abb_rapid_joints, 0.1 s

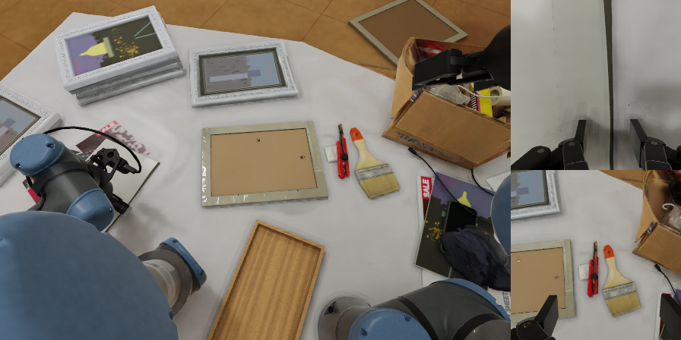R joints -72 -53 -113 -76 82 15, 374 -309 409, 48 0 -88, 1 -100 0, 88. L joints -45 -78 -150 -41 90 72, 286 350 20, 0 0 -100, -47 -88 0, 40. Camera 81 -27 719, 42 1 -91, 2 -100 0
T_ROB_R: MoveAbsJ [-71.9,-53.3,-112.9,-75.9,81.5,14.8], vmax, fine, tool0;
T_ROB_R: g_MoveTo 87.6;
T_ROB_L: MoveAbsJ [-45.0,-78.0,-150.2,-41.4,89.8,72.2], vmax, fine, tool0;
T_ROB_L: g_MoveTo 40.4;

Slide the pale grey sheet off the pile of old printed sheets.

T_ROB_L: MoveAbsJ [-45.3,-79.1,-150.3,-40.4,90.0,72.0], vmax, fine, tool0;
T_ROB_L: g_MoveTo 0.0;
